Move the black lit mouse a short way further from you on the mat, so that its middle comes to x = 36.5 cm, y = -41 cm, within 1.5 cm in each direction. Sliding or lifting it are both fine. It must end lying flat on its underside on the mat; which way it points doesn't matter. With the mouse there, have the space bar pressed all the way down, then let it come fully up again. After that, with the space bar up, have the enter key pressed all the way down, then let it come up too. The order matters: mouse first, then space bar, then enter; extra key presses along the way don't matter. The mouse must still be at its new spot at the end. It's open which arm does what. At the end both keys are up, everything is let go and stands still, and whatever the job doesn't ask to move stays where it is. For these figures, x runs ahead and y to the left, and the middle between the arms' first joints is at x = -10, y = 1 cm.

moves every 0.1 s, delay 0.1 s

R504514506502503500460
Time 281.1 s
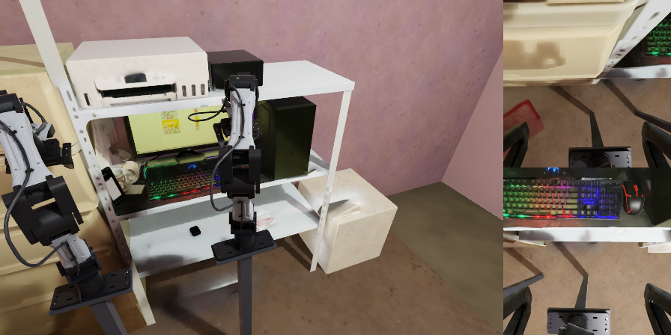C534 R483613458481589542592502539098 L358612412485588546595500531098

R509528512504506500460
R515547519506510501460
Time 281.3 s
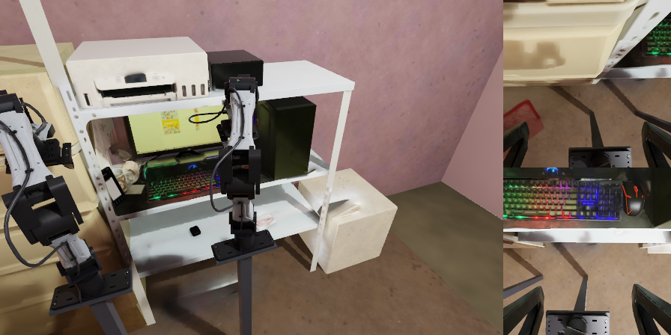C534 R484616460481588543592501538068 L358612412485588546595500531098

R520557523508514501460
R522565525508516502460
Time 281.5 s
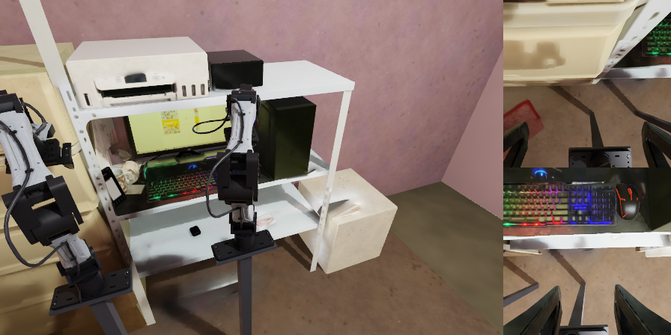C534 R486625464483586549594499534037 L358612412485588546595500531098

R523568526508517503473
R523568528507518503490
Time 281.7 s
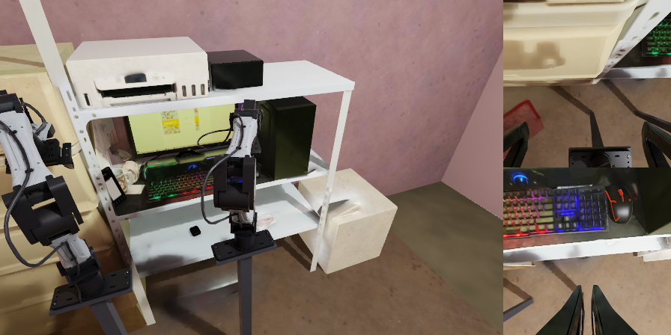C534 R490636470486582556596498527005 L358612412485588546595500531098

R523568529507519503500
R522567532507519503500
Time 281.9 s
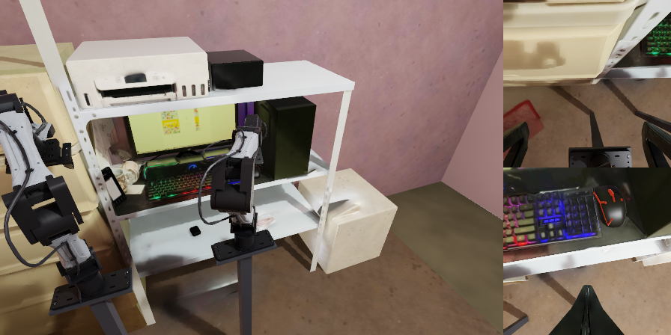C534 R493648477490578562598498520000 L358612412485588546595500531098

R522570534505520504500
R521566537502517504500
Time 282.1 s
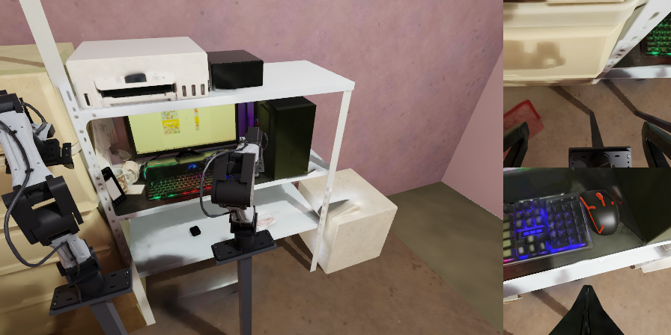C534 R496659484494572569599497512000 L358612412485588546595500531098

R519563538499514503500
R514547536497509502500
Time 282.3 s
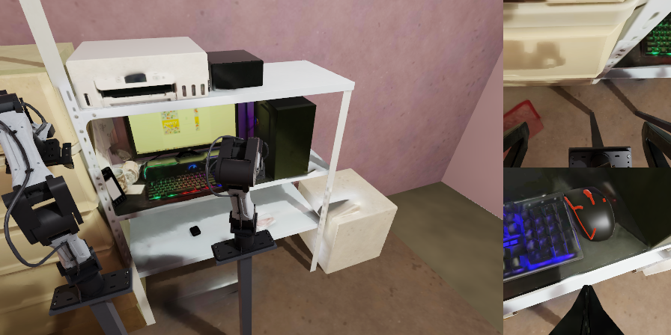C534 R499670492498570571600498505000 L358612412485588546595500531098

R509534533497507502500
R506511525500505501500
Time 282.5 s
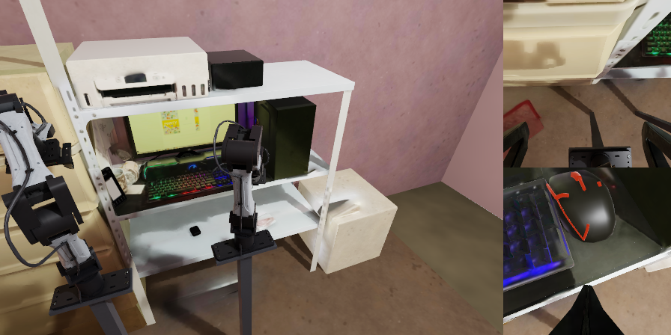C534 R500681496499574568600500501000 L358612412485588546595500531098

R506493522504504500500
R504487515505503500500
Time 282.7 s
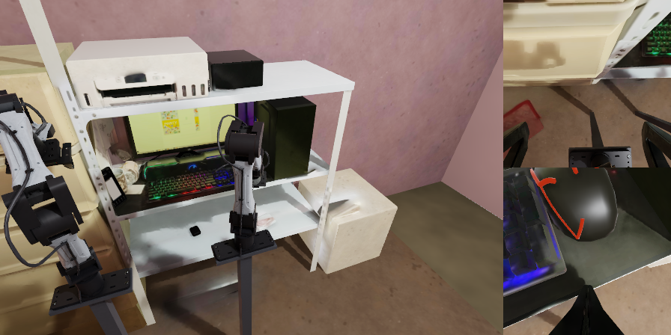C534 R501684498500575566600500499000 L358612412485588546595500531098

R503488513504502500500
R503489513504502500500
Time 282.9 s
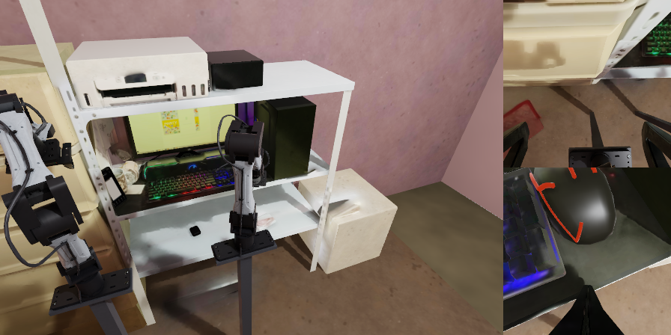C534 R501684499501575567600500499000 L358612412485588546595500531098

R503489513504502499500
R503489512504502500500
R503489512504502500500
R503490512504502500500
R503489512504502500500
R503490512504502500500
R503490512504502500500
R503490512504502500500
R503490512503502500500
R503490512503502500500
R502492509503502500500
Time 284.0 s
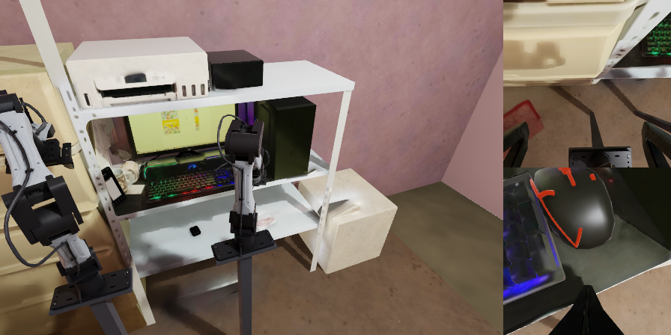C534 R501683500501574568600500498000 L358612412485588546595500531098

R502494507
R502495506
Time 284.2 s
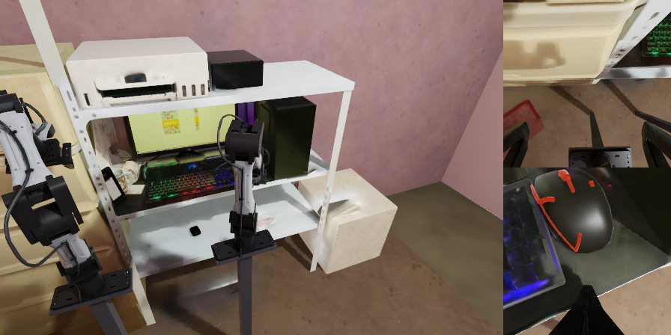C534 R501682501501573568600500498000 L358612412485588546595500531098

R501495506
R501495506
R502495506
R501495506
R501495506
R501495506
R501495506
R501495506
R501495506
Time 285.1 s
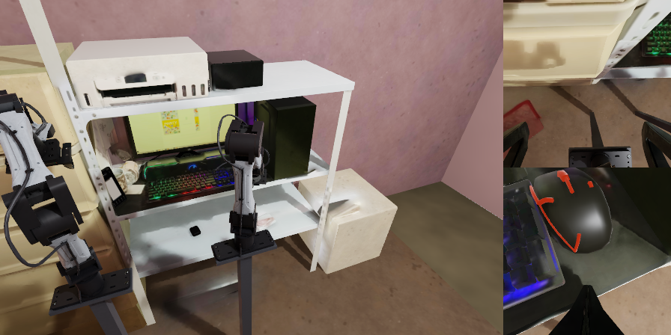C534 R502682501501573568600500497000 L358612412485588546595500531098

R501496504
R501498502
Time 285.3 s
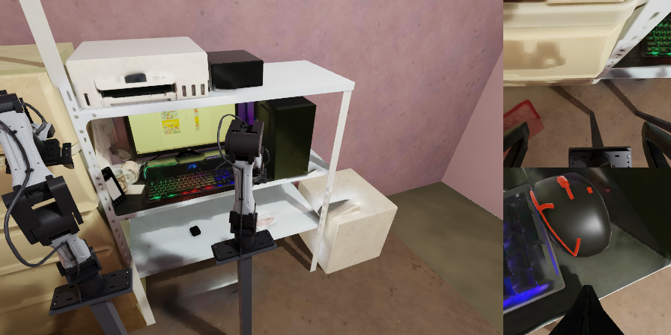C534 R502681502502573569600500497000 L358612412485588546595500531098

hold
hold
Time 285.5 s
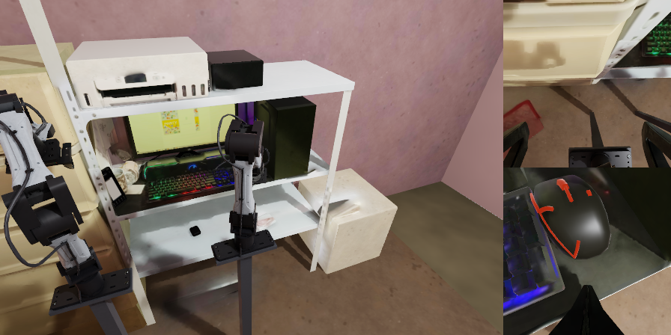C534 R502681502502572569600500497000 L358612412485588546595500531098

R499505506
R498510511
R497511514
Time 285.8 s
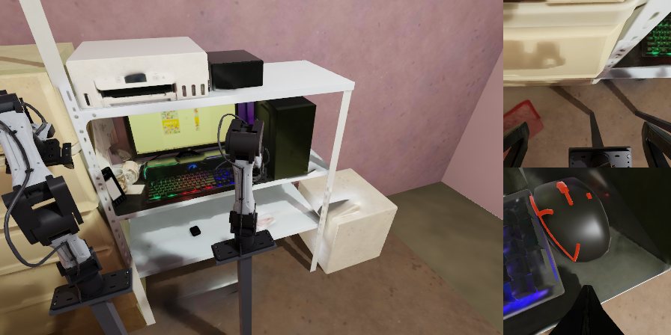C534 R502682503502572570600500497000 L358612412485588546595500531098

R497508514
R497502515
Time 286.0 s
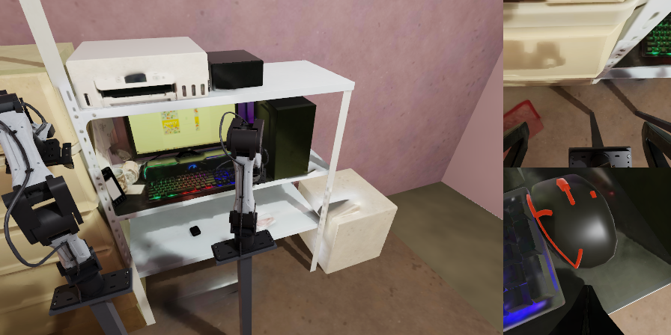C534 R501684505502572569600500497000 L358612412485588546595500531098

R497500514
R498500512
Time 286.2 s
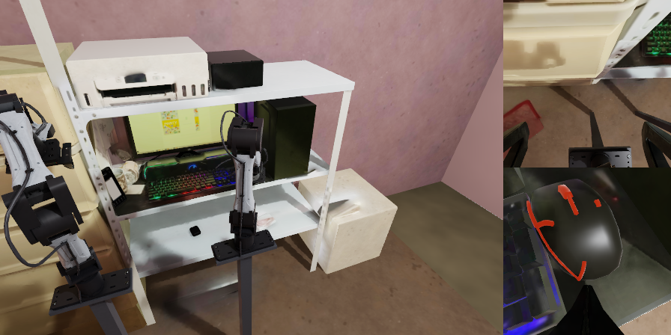C534 R501684508502572569600500497000 L358612412485588546595500531098

R498500511
R498502510
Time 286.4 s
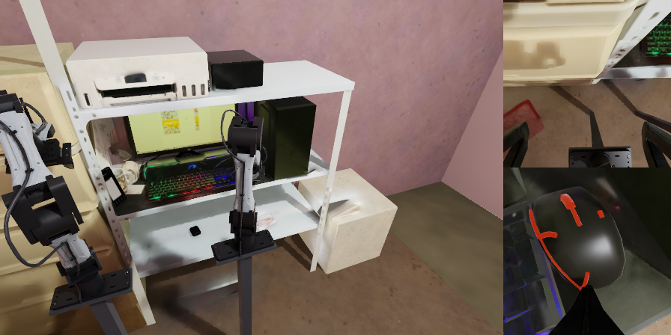C534 R500684511502572570600500497000 L358612412485588546595500531098

R497504509
R497506508
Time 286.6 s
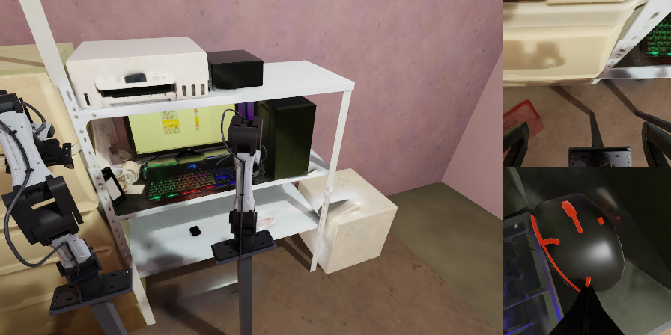C534 R500683513502571571600500497000 L358612412485588546595500531098

R497507508
R496508507497499500500
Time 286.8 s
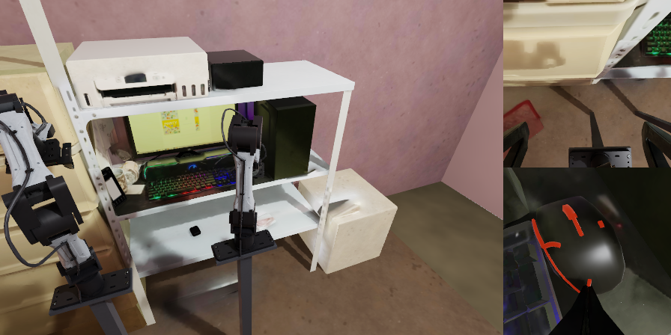C534 R500682516503570571600500497000 L358612412485588546595500531098

R496509506496499500500
R496511504496499500500
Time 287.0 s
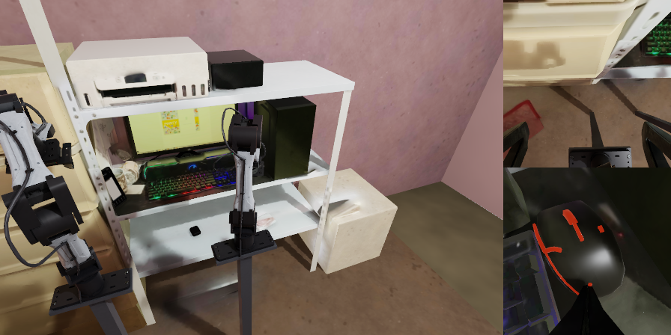C534 R500682518503570572600500497000 L358612412485588546595500531098

R496511503496499500500
R496512501496500501500
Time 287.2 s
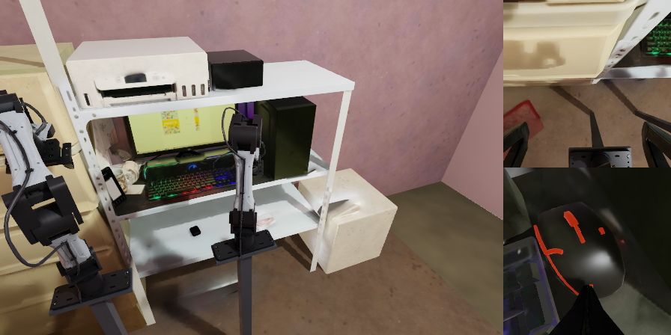C534 R499681520503569572600499497000 L358612412485588546595500531098

R496513501495500501500
R496514501495500501500
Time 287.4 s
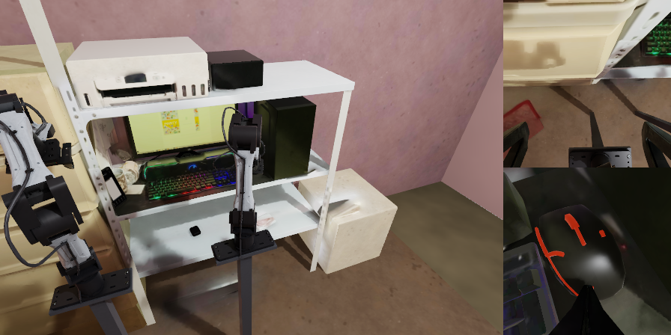C534 R499681521503569572600499497000 L358612412485588546595500531098

R495514501495499501500
R496515497495499501500
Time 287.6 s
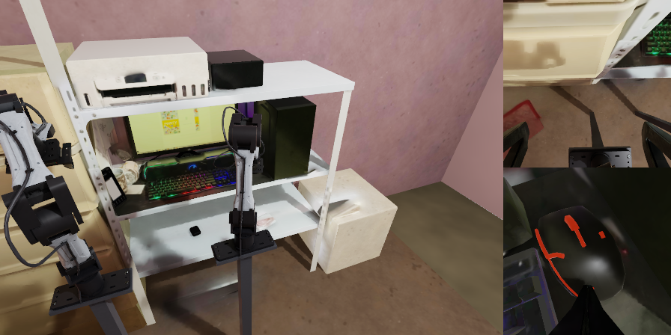C534 R499681523503569573600499496000 L358612412485588546595500531098

R496515494495499500500
R496516493494499501500
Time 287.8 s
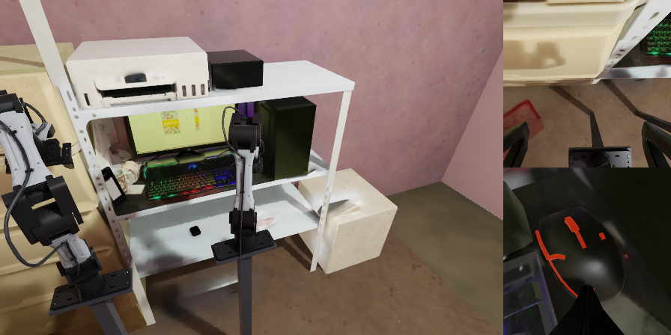C534 R499680523503569573600499496000 L358612412485588546595500531098

R497516492494499501500
R496516493494499501500
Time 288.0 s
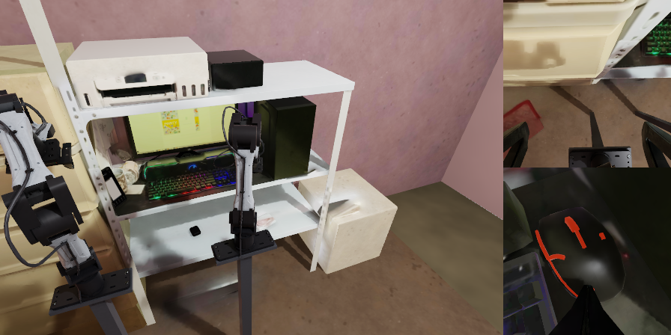C534 R499680523503569573600499496000 L358612412485588546595500531098

R496516492495499501500
R497516492495499501500
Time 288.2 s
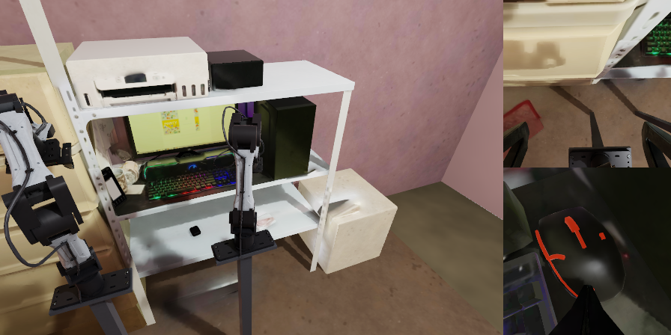C534 R499680524504569572600499496000 L358612412485588546595500531098

R496516492495499501500
R496516492495499501500
R496516492495499501500
R497516492495499501500
R497516492495499501500
R497515492495499501500
R492499482489495501500
R487482472483491501500
R464464470484486500500
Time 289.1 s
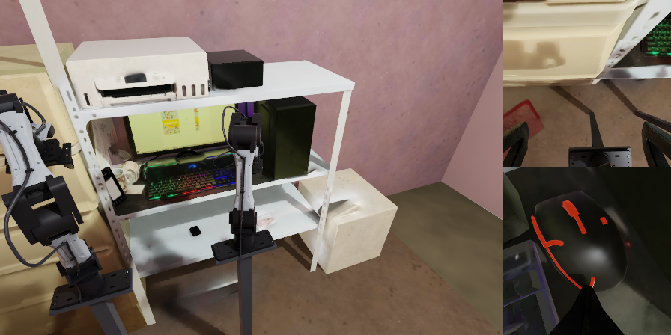C534 R498684519503577563600499497000 L358612412485588546595500531098

R443443482491482500500
R425450485495480500500
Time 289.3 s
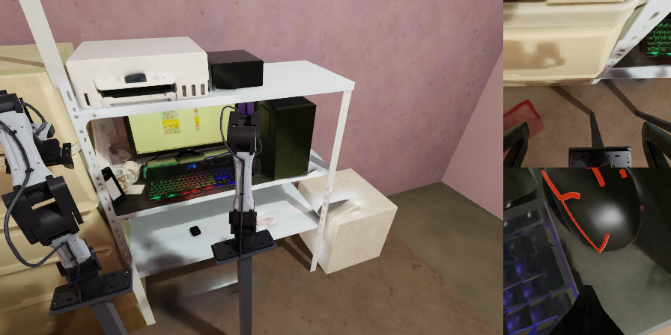C534 R492681511499586551600499503000 L358612412485588546595500531098

R422462482496482500500
R422475476498484501500
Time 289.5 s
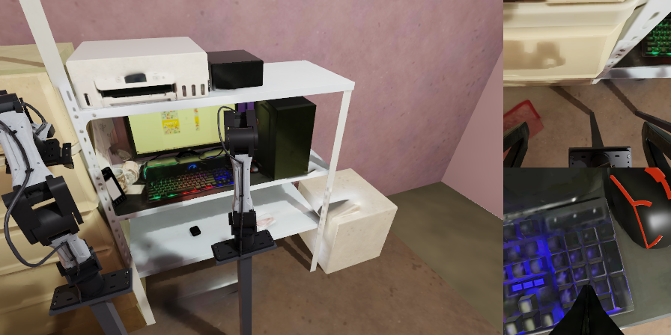C534 R478675508492589545599500517000 L358612412485588546595500531098

R424480474501485503500
R425482473503486505500
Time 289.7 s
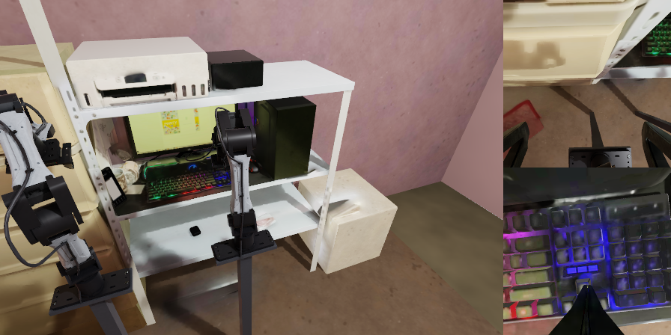C534 R463673503487591540596501528000 L358612412485588546595500531098

R426483471503487506500
R427488469502487508500
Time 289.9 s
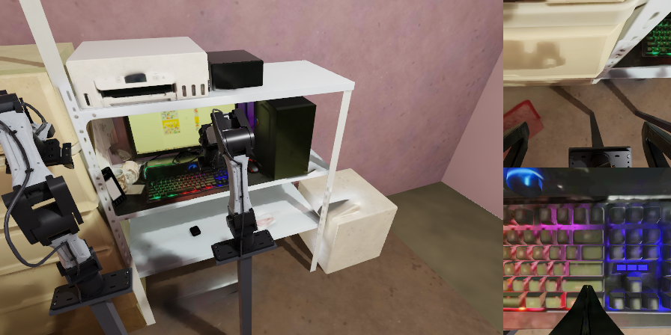C534 R450673497481590538592503538000 L358612412485588546595500531098

R427491469502487510500
R440501474501491508500
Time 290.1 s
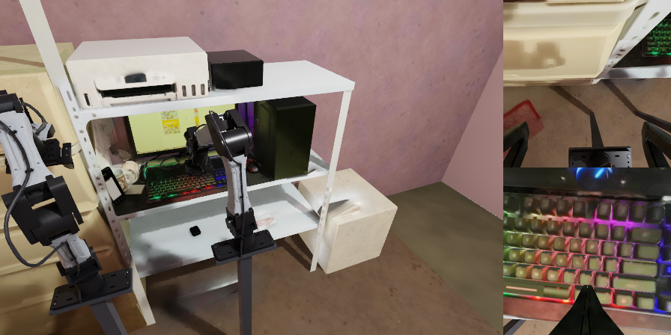C534 R437672491475589537588505547000 L358612412485588546595500531098

R453514476497494505500
R478523483494498500500
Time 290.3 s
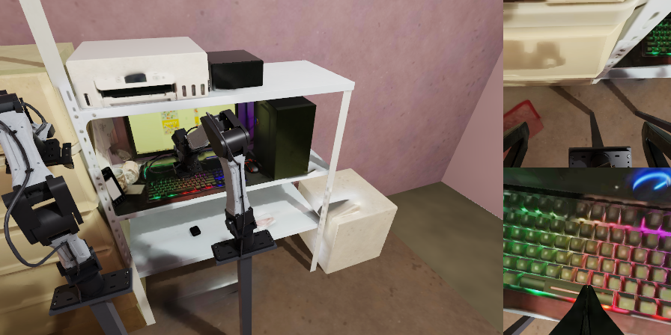C534 R426673487469588536585508553000 L358612412485588546595500531098

R495523490493500498500
R502516495494501498500
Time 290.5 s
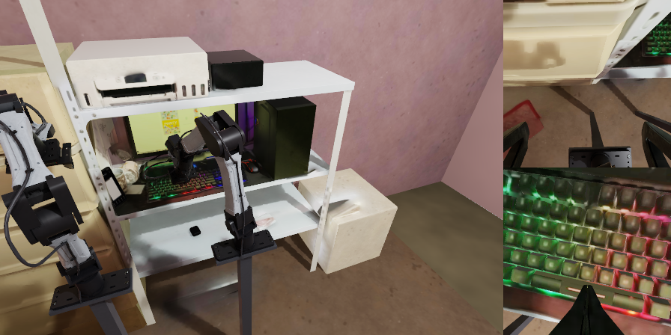C534 R423678483470590532584509554000 L358612412485588546595500531098

R503513496495501498500
R504511496496501498500
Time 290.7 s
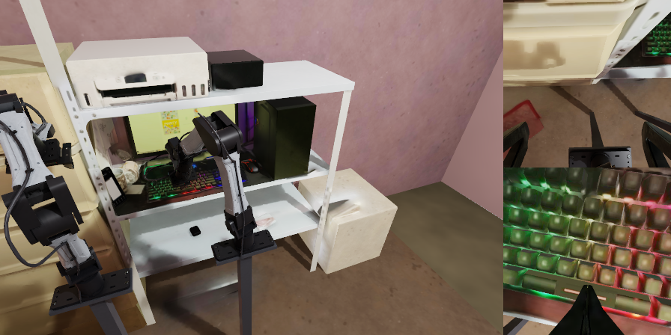C534 R423681483472591530585509553000 L358612412485588546595500531098

R505512495495500497500
R505512495495500498500
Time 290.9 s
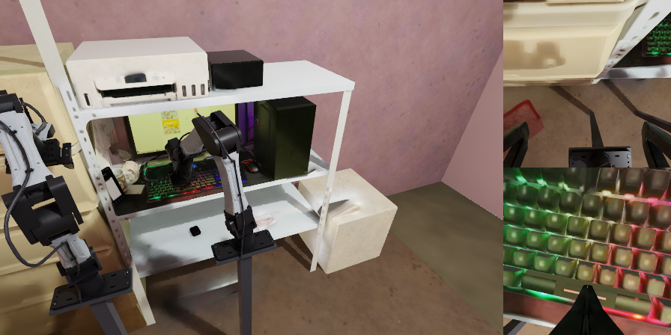C534 R423681483472591530585509552000 L358612412485588546595500531098

R505511494496500498500
R506511494496500498500
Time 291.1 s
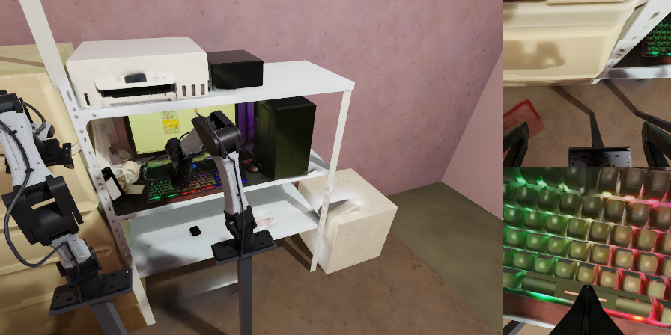C534 R423681483472591530585509552000 L358612412485588546595500531098

R506511494496500498500
R506511494496500498500
R506511494496500498500
R506511494496500498500
R506511494496500498500
R505511493496499498500
R505511493496499498500
R505511493496499498500
R505511493496499498500
R505511493496499498500
R511490506502501502500
R516469518507503505500
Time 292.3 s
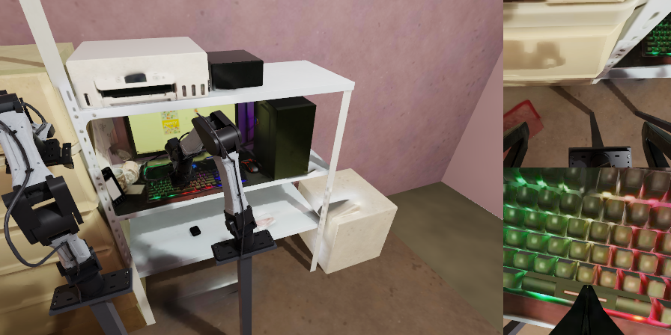C534 R423681483472591529585509552000 L358612412485588546595500531098

R533463530510506504500
R544458538512507504500
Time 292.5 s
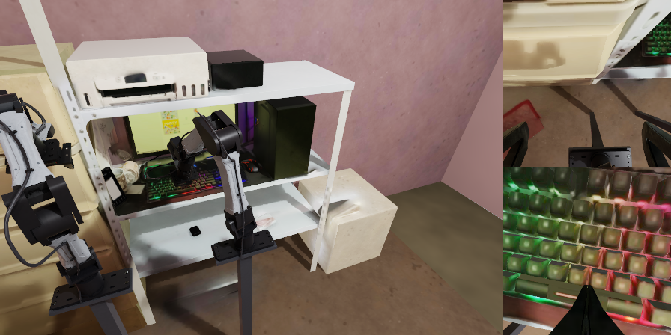C534 R426680486472591531586510549000 L358612412485588546595500531098

R552467540512508501500
R555478538511508498500
